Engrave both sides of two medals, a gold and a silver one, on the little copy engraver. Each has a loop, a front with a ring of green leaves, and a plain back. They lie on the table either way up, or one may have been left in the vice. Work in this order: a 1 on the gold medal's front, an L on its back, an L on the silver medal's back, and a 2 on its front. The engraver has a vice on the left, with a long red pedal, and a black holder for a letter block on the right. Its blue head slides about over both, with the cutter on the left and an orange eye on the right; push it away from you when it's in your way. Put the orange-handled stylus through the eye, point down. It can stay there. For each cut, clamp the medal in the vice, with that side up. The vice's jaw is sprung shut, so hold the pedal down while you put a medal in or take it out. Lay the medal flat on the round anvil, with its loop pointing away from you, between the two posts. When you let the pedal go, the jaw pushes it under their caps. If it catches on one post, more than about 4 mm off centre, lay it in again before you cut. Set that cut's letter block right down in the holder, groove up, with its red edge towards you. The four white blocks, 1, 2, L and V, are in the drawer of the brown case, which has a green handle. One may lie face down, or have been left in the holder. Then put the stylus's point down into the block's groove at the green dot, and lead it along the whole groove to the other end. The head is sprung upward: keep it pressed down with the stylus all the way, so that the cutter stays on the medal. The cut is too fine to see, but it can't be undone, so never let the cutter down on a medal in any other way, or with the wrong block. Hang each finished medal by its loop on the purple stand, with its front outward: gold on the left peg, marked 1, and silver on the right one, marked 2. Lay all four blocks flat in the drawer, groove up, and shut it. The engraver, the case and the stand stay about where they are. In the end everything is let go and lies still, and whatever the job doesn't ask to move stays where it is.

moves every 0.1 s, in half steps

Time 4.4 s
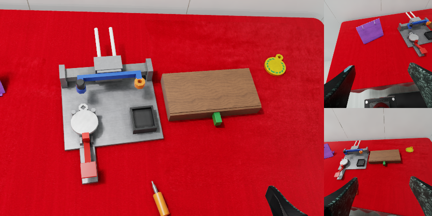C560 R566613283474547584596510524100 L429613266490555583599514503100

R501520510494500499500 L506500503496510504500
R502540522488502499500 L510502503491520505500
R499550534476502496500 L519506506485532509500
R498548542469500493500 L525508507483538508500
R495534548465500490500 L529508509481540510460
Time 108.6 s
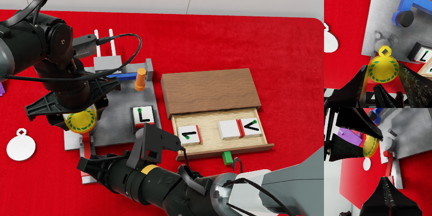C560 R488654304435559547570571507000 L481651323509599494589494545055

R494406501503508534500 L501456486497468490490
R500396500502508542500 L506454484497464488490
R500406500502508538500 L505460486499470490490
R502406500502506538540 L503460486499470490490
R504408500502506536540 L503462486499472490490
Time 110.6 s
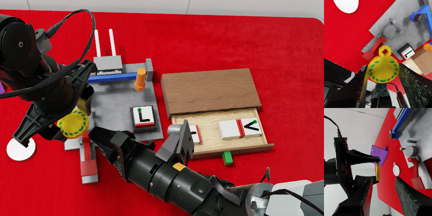C560 R491635306423530557533594494044 L479637314522598499556489582055

R488472501505498509500 L504488502
R486472501505498509500 L504488502
R488472501505500509500 L502492502
R490476501505500509500 L502494502
R494484499504500504500 L500496502
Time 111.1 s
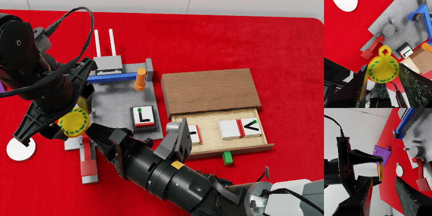C560 R490633307422527557530595496044 L480636314523597499555488583055

R498490500
R500496500
R500498500
hold
hold
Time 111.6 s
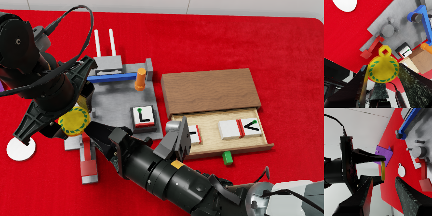C560 R490632307422525557529596497044 L480635314523597500555487583055

hold
R500504498
R500504498
R491506505
R483508512
R476512516
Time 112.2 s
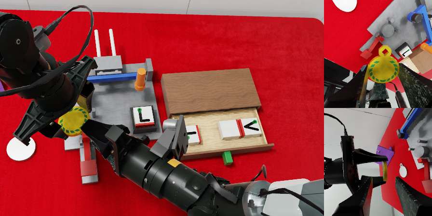C560 R488631308422525557528596497044 L480635314523597500555487583055

R476518516
R480518516498502498500
R484516514
R489514511
R491514513
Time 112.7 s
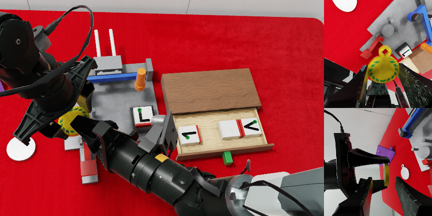C560 R484632310422525557528596497044 L480635314523597500555487583055

R491516513
R490516515
R493516513
R495514510
R497512506
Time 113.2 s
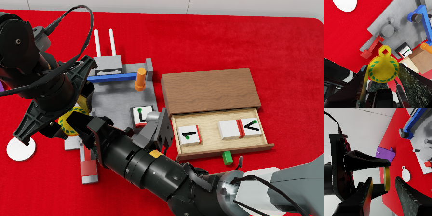C560 R482633312422525558528596497044 L480635314523597500555487583055

R500512504
R502512504
R502512502498500498460
R502512502498500498460
R500510502498500498471
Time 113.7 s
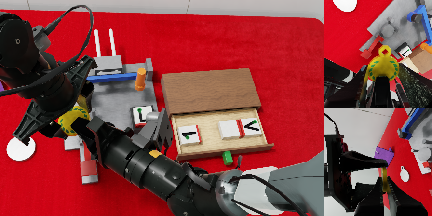C560 R482634312423526558529596496008 L479635314523597500555487583055

R500504502500500500491
R502502502500502500494
R502502502500502500494
R500502502500502500494
hold
hold
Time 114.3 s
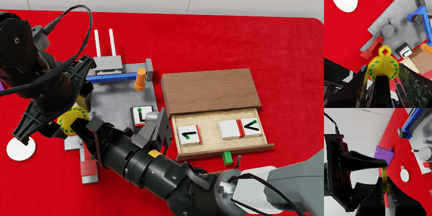C560 R481634312423526558529596497007 L479635314523597499554488583055

hold
hold
L500500500500500500532
L500500500500500500532
L500500500500500500522
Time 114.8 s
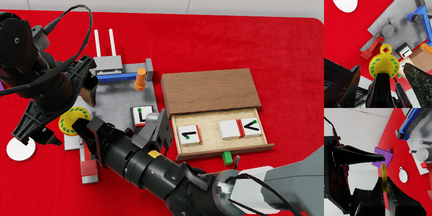C560 R482635312424527559530595495007 L479635314523597499555487583084

R498492496
R498492496
R498492498
R500492498
R500492498537488476494
R498494498572476449494
R500496498596470429494
